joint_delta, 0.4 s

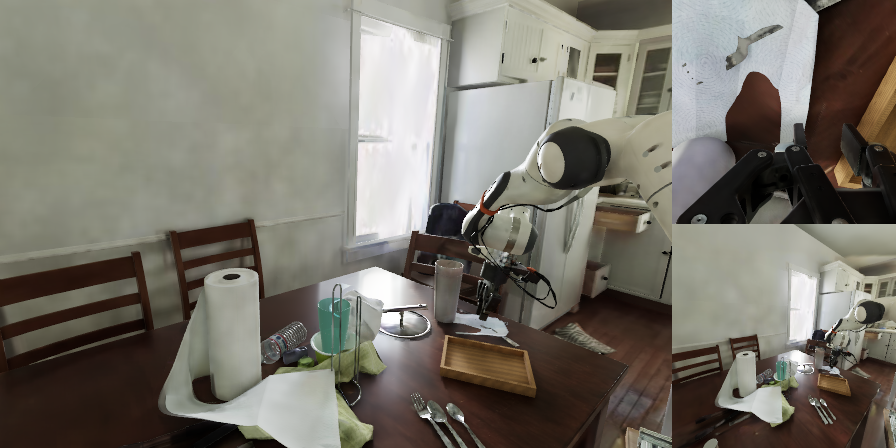R joints -37 41 -15 -98 31 134 -102, 450 -490 80, 14 13 -98, -53 84 3, 30. Camera 189 575 584, 60 -77 -22, -79 -62 1

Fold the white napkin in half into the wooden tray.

R480552525529526539480501
